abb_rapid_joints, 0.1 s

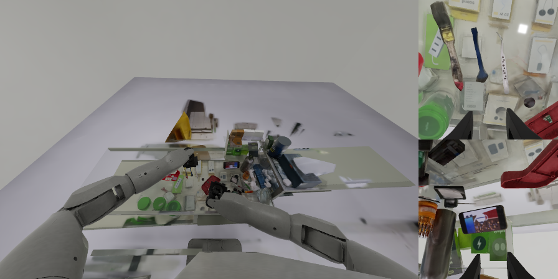R joints -24 -26 75 96 102 -8 83, 453 -18 150, 62 -26 -74, 38 92 0, 23. L joints 44 39 -74 -79 121 33 -59, 593 191 144, 16 3 -99, 15 -99 -1, 27. Torso joints -63. Base. Camera 159 61 941, 66 0 -75, 0 -100 1
T_ROB_R: MoveAbsJ [-23.7,-25.5,75.4,95.8,102.3,-8.4,82.5], vmax, fine, tool0;
T_ROB_R: g_MoveTo 23.2;
T_ROB_L: MoveAbsJ [44.0,39.3,-74.1,-79.4,121.0,32.8,-58.6], vmax, fine, tool0;
T_ROB_L: g_MoveTo 27.4;
Set_torso [-63.3];
Set_base [0.0,0.0,0.0];

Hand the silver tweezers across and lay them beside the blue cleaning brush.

Stop;
